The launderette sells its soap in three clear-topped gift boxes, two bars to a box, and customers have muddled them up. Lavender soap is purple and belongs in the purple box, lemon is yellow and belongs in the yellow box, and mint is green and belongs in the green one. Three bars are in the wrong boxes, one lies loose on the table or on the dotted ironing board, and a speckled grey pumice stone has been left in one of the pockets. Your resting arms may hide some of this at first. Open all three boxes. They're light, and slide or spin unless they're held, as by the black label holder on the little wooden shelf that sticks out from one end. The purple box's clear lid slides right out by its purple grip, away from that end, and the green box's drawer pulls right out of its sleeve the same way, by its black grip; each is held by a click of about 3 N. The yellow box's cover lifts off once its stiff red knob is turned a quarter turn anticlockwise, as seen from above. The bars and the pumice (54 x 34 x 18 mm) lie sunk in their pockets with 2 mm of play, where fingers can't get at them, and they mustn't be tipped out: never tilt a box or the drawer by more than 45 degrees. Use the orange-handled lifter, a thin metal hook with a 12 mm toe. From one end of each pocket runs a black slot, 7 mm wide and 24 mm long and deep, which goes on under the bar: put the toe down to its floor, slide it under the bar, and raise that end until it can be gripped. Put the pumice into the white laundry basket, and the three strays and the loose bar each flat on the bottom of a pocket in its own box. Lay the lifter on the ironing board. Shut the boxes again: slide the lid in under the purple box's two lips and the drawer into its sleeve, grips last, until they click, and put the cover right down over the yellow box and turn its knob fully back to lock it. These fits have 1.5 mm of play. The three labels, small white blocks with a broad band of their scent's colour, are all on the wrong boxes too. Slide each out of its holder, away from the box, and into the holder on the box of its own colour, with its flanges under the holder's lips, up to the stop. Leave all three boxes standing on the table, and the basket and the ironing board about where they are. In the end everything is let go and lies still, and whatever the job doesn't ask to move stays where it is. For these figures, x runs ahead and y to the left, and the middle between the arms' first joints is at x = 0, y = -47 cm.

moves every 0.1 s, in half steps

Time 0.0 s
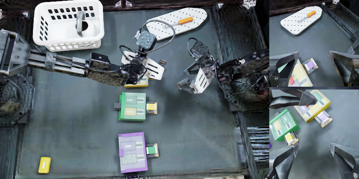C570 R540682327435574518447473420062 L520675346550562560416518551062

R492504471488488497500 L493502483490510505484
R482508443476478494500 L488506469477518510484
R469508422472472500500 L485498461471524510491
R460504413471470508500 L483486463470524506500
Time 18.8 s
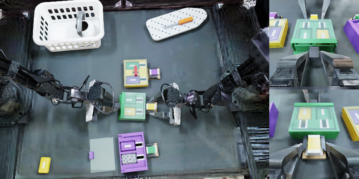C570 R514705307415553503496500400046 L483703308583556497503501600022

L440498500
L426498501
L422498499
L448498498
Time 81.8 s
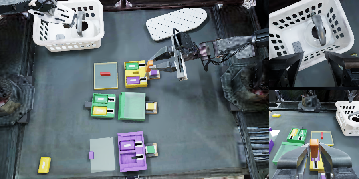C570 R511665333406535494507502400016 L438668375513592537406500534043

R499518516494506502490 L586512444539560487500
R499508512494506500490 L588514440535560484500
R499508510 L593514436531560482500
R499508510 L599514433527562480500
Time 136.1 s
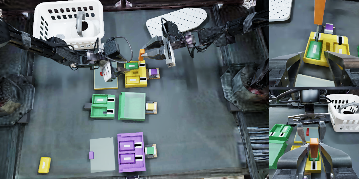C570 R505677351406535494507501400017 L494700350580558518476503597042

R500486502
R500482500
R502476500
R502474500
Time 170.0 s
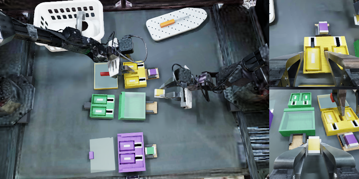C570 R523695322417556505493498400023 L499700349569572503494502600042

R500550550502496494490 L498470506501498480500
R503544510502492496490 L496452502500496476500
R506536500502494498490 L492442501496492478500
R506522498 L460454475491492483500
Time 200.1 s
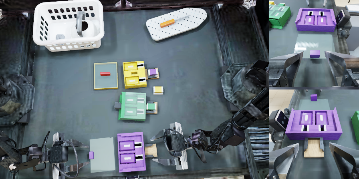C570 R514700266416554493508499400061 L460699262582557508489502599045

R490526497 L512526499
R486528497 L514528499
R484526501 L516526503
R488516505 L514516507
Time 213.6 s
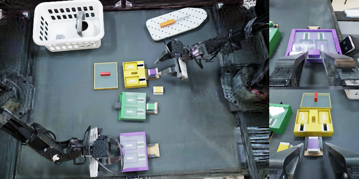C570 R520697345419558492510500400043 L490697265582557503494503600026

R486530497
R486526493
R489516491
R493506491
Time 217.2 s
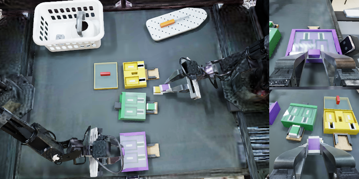C570 R529693321416553488515501401023 L490697265582557503494503600026

R502508386502490498490
R502510384504492498490
R498510380504494498490
R495508375
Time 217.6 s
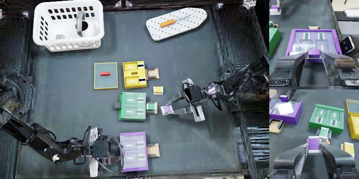C570 R529694299417553484522505403023 L490697265582557503494503600026

R495506375498506498490
R495504375498510496490
R495506373495520492490
R495510377489528489490
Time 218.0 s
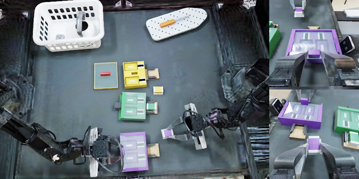C570 R529695278417555489516503401023 L490697265582557503494503600026

R490524407489524491490
R484534437492516493490
R486526471496508496490
R491512483
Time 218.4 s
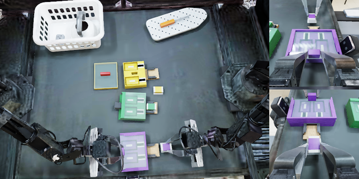C570 R528699269419558495507500400023 L490697265582557503494503600026

R495502488
R497500488
R497500488
R497500490
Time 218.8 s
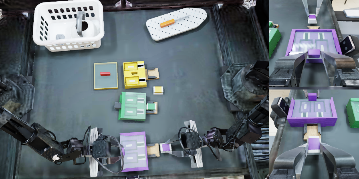C570 R527700268419558495506500400023 L490697265582557503494503600026

R499500492
R498500494
hold
hold
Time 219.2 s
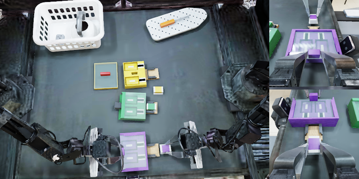C570 R527700267419558494506499400023 L490697265582557503494503600026

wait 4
R494502498
R486504499498504502490
R484508501
R484510505
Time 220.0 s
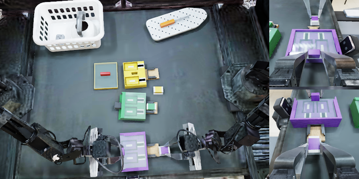C570 R526701266419558494506498400023 L490697265582557503494503600026

R487506507
R491502507
R493500508
R495500508
R495498508
R495500508
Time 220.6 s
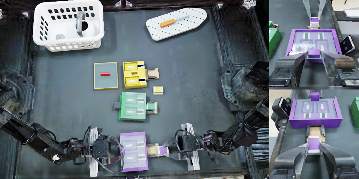C570 R525701266419558494506498400023 L490697265582557503494503600026

R496500506
R498500504
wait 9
R494500500
R488500499
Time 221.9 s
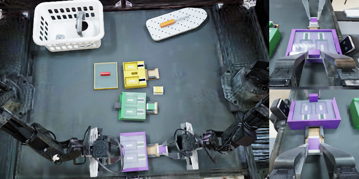C570 R524701267418557495505498400023 L490697265582557503494503600026

R490502499
R488502501
R488502499
R490502499
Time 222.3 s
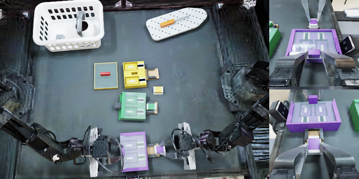C570 R522701267418557495505498400023 L490697265582557503494503600026

R488500499
R486500497
R486500499
R484498497
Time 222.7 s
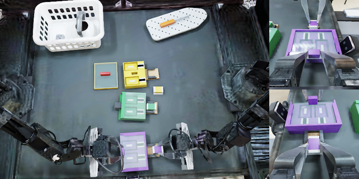C570 R520701267418558495505498400023 L490697265582557503494503600026

R482498497
R484498499
R484500499
R484500497
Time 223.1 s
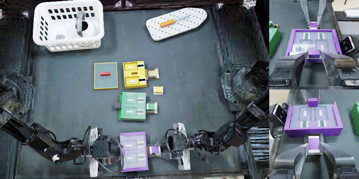C570 R517702267418558495504498400023 L490697265582557503494503600026

R484498497
R484498497
R484500495
R486500497
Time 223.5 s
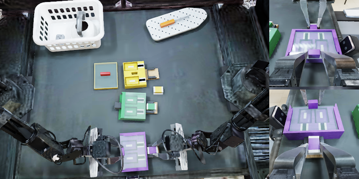C570 R515702266419558495505498400023 L490697264582557503494503600026

R490498499
R500500500
R500500500
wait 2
R500500498500500500516 L502500500500500498514
R500500498500500500516 L500502502500500500512
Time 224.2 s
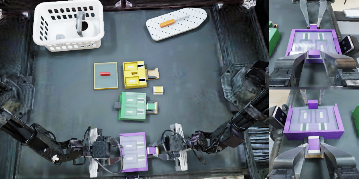C570 R515702266418558495505498400030 L490697264582557503495503600031

R498500500500500500513 L502500502500500500509
hold
hold
hold
hold
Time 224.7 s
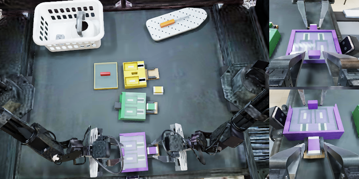C570 R515702266418558495505498400038 L490697264582557503495503600036

R509472515502496502524 L489472517498494498526
R518442529502492504524 L476442534498488498526
R519446574505486508514 L469444576498466498514
R517468607509482513500 L466466608498448498500
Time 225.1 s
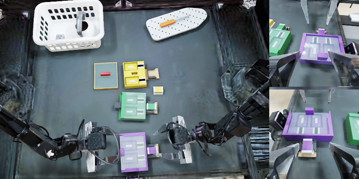C570 R517695273417555491511500401061 L487690272582556513482504598061

R513490633511486511500 L465488630500436500500
R515496635510488507500 L464496640502430500500
R515496631506492504500 L462496636502430502500
R517500633 L463496632502428504500
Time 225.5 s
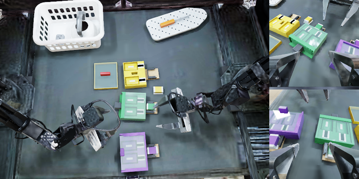C570 R517694297415551489515505401061 L481690296569557545443504582061

R519500632500500500500 L465496622500428504500
R519502630498504500500 L470496614498428502500
R519502630496508498500 L472500606498430504500
R519504628496508498500 L473500604498430504500
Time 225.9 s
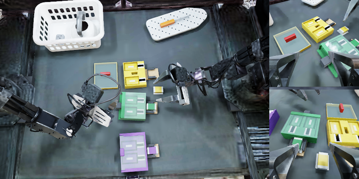C570 R519693322414551492511503401061 L476689316542559569413504550061

R517506628496506496500 L473500598496430504500
R517510626494504494500 L475502595494430504500
R506530591496500494500 L476508587492430505500
R496550554 L476512581489430507500
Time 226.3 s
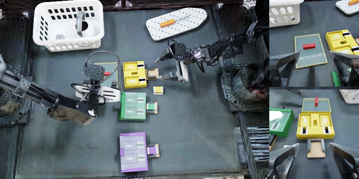C570 R520695342415553495507501400061 L472690331513562577401504513061

R493538512 L484528561494456506500
R496518502 L489544545498480504500
R500506500 L497534520
L502516506
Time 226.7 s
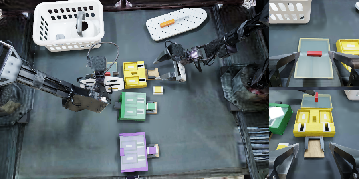C570 R519699343416553492509500400061 L470695340496565576400502493061

L500506502
hold
hold
hold
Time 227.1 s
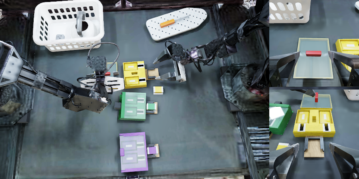C570 R519700343416553492509500400061 L471696340496565576400502493061

hold
hold
R496514498 L498510504
R490526499 L498518506
R486530497 L499524510
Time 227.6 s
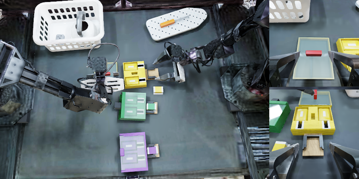C570 R519703344416554493508500400061 L471698341496565576400502494061

R482526495 L497522512
R486514493 L497520510
R492504493 L499518508
R494498494 L500512506
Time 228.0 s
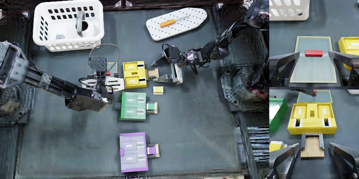C570 R518706344416554493508500400061 L471701342496565576400502494061

R494496494 L498506504
R494496496
R494496496
R496498494
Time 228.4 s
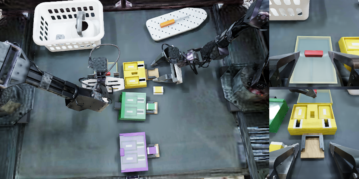C570 R517705344416554493508500400061 L470701342496565576400502494061

R498498494
hold
hold
hold
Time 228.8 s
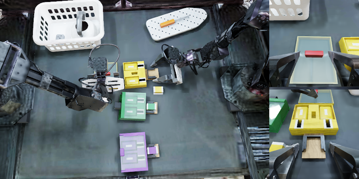C570 R517705343416554493509500400061 L470701342496565576400501494061

R498500500500500500460 L500500500500500498460
R500500502500500500460 L500500500500500498460
R500500502500500500460 L500500500500500500460
R500500500500500500460 L502500500500500500461
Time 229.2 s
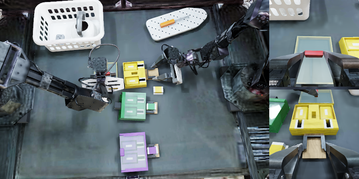C570 R517705343416554493509500400046 L470702343496565576400502493039

R500500502500500500460 L500500500500500500461
R500500500500500500460 L500500500500500500461
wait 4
L502466500
L504430500
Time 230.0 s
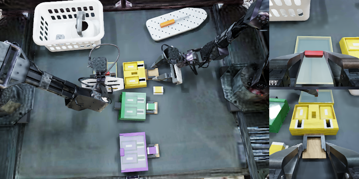C570 R517705343416554493509500400046 L470700343495564576400500494039

L534420504497498492490
L566424505491496481490
L590446508490494477490
L600462509488494477490
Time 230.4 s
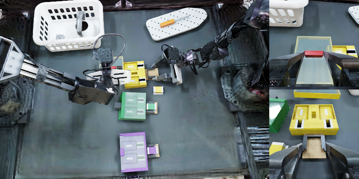C570 R517705343416554493509500400046 L479690344498568573401507491039

L606480509487496479490
L606494509487498481490
L582512506491500487490
L558526502497502492490
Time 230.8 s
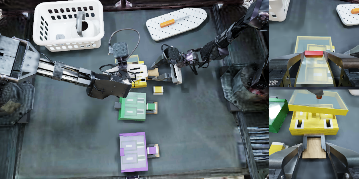C570 R517705343416554493509500400046 L493692345502573569402514489039

L534518498
L522502496
L518488497500502494490
L516486499500500494490
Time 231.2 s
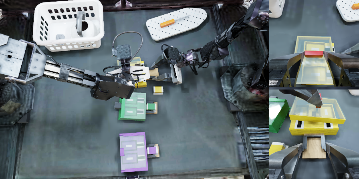C570 R517705343416554493509500400046 L495695345502573568401513489039

L516488497
L516486497500502494490
L510490497
L506492496
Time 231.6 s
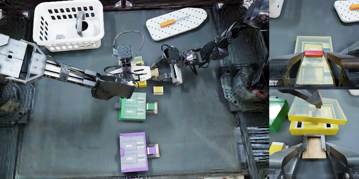C570 R517705343416554493509500400046 L496694345503573569402515489039

L504494498
L504494498
L504494498
L502496498
L502496498
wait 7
L504500494
L509500489
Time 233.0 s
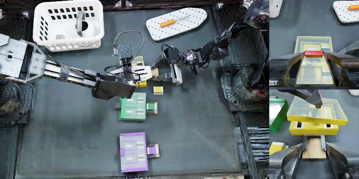C570 R517705343416554493509500400046 L497693345505573569402516489039

L513502485500498500490
L513510481
L507516486
L501520492
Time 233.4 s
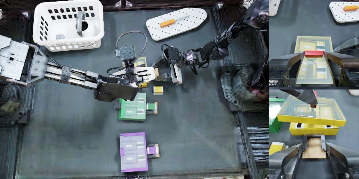C570 R517705343416554493509500400046 L500691343506572569402518489039

L496520496
L494522498
L496526496503498510490
L496532496509498517490
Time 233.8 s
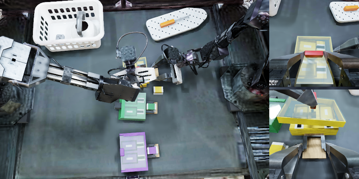C570 R517705343416554493509500400046 L500692343504571570402516489039

L496534498511498521490
L496536498510498523490
L494536500510498523490
L492534499509498519490
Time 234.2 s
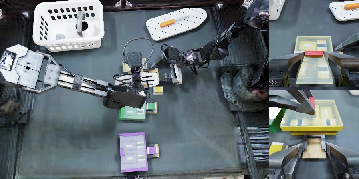C570 R517705343416554493509500400046 L501694342497566575401507490039

L490536503505498514490
L490540503501498510490
L488536503500498506490
L488532503498496506490
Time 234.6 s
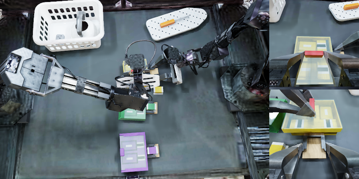C570 R517705343416554493509500400046 L501695342496564577401505490039

L488532503498496506490
L488532503498496504490
L488532503498496506490
L488532503498496506490
L488532503498496506490
L488534503498498506490
L488532503496498504490
L490522501
L490516501498498504490
L494506502
L496498500498500502490
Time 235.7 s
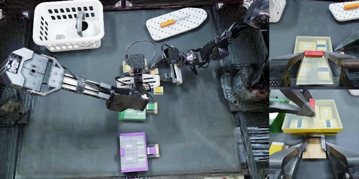C570 R517705343416554493509500400046 L501695342495564577401504490039

L498490500
L498482500500500498490
L492482503494498494490
L487480507489500487490
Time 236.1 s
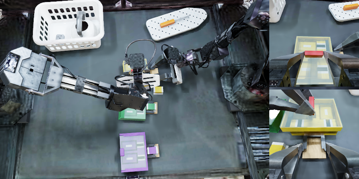C570 R517705343416554492509500400046 L501694342497565576401506491039

L481484511487500485490
L479488519487496487490
L481492519491496491490
L481496517491496491490
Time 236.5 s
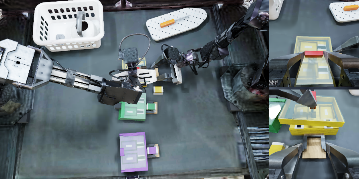C570 R517705343416554492509500400046 L500692343502570571401513490039

L479498517489498489490
L483504513492498493490
L485512515
L487512509
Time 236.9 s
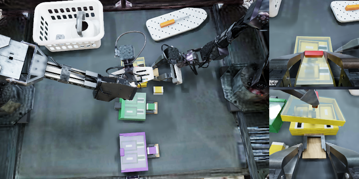C570 R517705343416554492509500400046 L499692344505573569402516490039

L489508509
L489506509
L489506509
L489506509
L489506509
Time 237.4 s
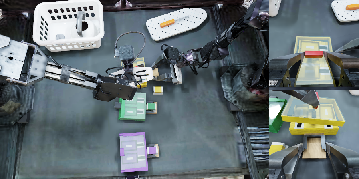C570 R517705343416554492509500400046 L498693344505573569402516490039

L491504507
L494502506
L496500504
hold
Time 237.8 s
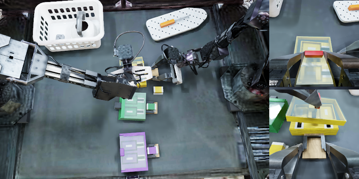C570 R517705343416554492509500400046 L497694345504573569402515489039

hold
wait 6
L504500494
L509502491502500498490
L513502487
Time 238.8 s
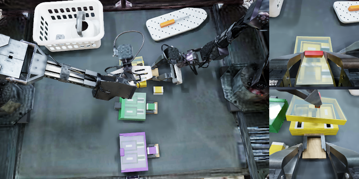C570 R517705343416554492509500400046 L497693345504573569402516488039

L517504483
L517506485
L511512487
L509512487
